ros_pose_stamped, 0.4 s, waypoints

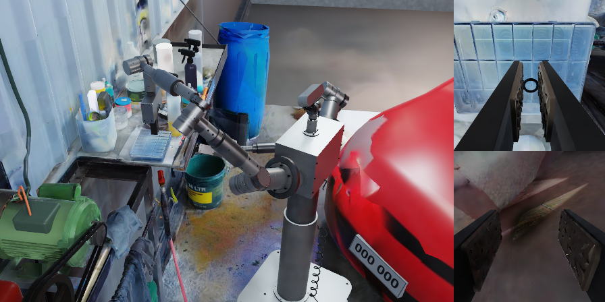R 667 79 -171, 60 69 40, -79 41 46, 44. L 539 374 105, 0 0 -100, -46 89 0, 10. Base. Camera -541 1516 1062, 45 -69 -56, -84 -54 0
right_pose: {position: {x: 0.6667, y: 0.0787, z: -0.1712}, orientation: {x: -0.090, y: 0.539, z: 0.534, w: 0.645}}
right_gripper: {position: 0.0436}
left_pose: {position: {x: 0.5386, y: 0.3740, z: 0.1054}, orientation: {x: 0.237, y: -0.971, z: 0.000, w: 0.001}}
left_gripper: {position: 0.0104}
base: {forward: 0.0000, left: 0.0000, turn_left: 0.000}

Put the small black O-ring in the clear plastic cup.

right_pose: {position: {x: 0.6667, y: 0.0787, z: -0.1711}, orientation: {x: -0.090, y: 0.539, z: 0.534, w: 0.645}}
right_gripper: {position: 0.0441}
left_pose: {position: {x: 0.5420, y: 0.3767, z: 0.1074}, orientation: {x: 0.239, y: -0.971, z: 0.001, w: -0.001}}
left_gripper: {position: 0.0013}
